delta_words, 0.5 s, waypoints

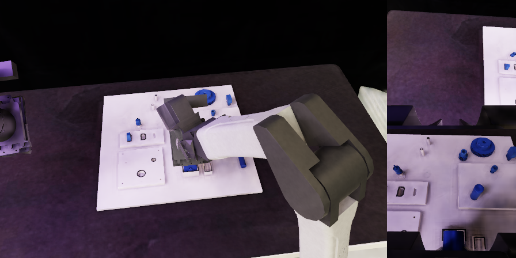R -20 692 541, -8 73 68, 99 0 13, 29. L -339 539 443, -14 77 62, 98 0 21, 25. Camera 731, -1 73 68, 100 1 0

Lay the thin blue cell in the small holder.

R up 7 tipaway 0 open 15 L right 0 tipaway 0 close 1
